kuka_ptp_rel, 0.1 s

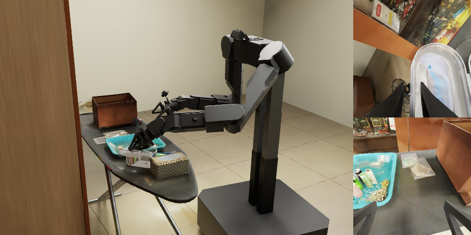R joints 3 5 -2 -104 -6 -1 32, 449 -239 107, 93 -2 -36, -3 -100 -2, 99. L joints 51 -19 -52 54 7 -3 -37, 692 189 121, 83 2 -56, -42 -64 -64, 24. Camera 1033 1686 823, -32 -88 -34, -94 34 0

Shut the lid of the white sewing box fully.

L: PTP_REL {A1 0.04, A2 0.01, A3 0.00, A4 -0.05, A5 -0.03, A6 -0.04, A7 -0.03}
L: GRIP(17.5)
